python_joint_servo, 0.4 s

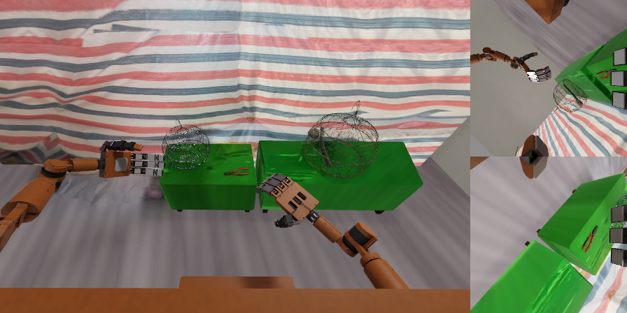R joints 108 -77 -104 -51 -40 -48 41, 504 -185 186, 2 0 -100, -99 17 -1, 114, tips -128 -30 147, -227 -162 111, -204 -195 108, -175 -220 96. L joints -128 -55 -76 31 -87 -50 153, 685 422 369, -26 -90 34, -11 -33 -94, 121, tips -132 38 143, -217 178 106, -191 209 105, -162 233 93. Torso joints 556. Base. Camera 85 2 997, 69 1 -73, 0 -100 -1
right.servo_j([1.879, -1.339, -1.812, -0.897, -0.703, -0.831, 0.716])
right.gripper.move(0.114)
right.move_thumb(-0.128, -0.030, 0.147)
right.move_index(-0.227, -0.162, 0.111)
right.move_middle(-0.204, -0.195, 0.108)
right.move_ring(-0.175, -0.220, 0.096)
left.servo_j([-2.225, -0.963, -1.323, 0.536, -1.510, -0.877, 2.667])
left.gripper.move(0.121)
left.move_thumb(-0.132, 0.038, 0.143)
left.move_index(-0.217, 0.178, 0.106)
left.move_middle(-0.191, 0.209, 0.105)
left.move_ring(-0.162, 0.233, 0.093)
torso.move(0.556)
base.move(0.000, 0.000, 0.000)

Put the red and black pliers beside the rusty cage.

right.move_thumb(-0.129, -0.030, 0.147)
right.move_index(-0.226, -0.162, 0.111)
right.move_middle(-0.203, -0.194, 0.109)
left.move_thumb(-0.131, 0.038, 0.143)
left.move_middle(-0.191, 0.208, 0.106)
left.move_ring(-0.161, 0.233, 0.094)
base.move(0.018, 0.008, 0.001)
